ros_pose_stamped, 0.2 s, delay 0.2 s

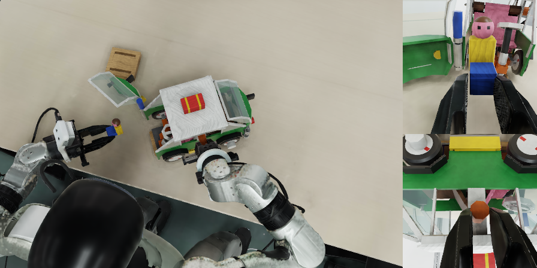R 274 -47 126, 52 40 -75, -62 79 -1, 16. L 230 168 81, 68 -73 -6, -72 -68 9, 22. Camera 55 -128 928, 28 11 -95, 36 -93 0
right_pose: {position: {x: 0.2742, y: -0.0472, z: 0.1262}, orientation: {x: -0.308, y: 0.883, z: 0.112, w: 0.335}}
right_gripper: {position: 0.0161}
left_pose: {position: {x: 0.2298, y: 0.1678, z: 0.0807}, orientation: {x: 0.681, y: -0.260, z: 0.615, w: 0.300}}
left_gripper: {position: 0.0219}

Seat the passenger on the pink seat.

right_pose: {position: {x: 0.2741, y: -0.0473, z: 0.1263}, orientation: {x: -0.308, y: 0.884, z: 0.111, w: 0.335}}
right_gripper: {position: 0.0000}
left_pose: {position: {x: 0.2400, y: 0.1436, z: 0.0755}, orientation: {x: 0.630, y: -0.291, z: 0.645, w: 0.321}}
left_gripper: {position: 0.0000}
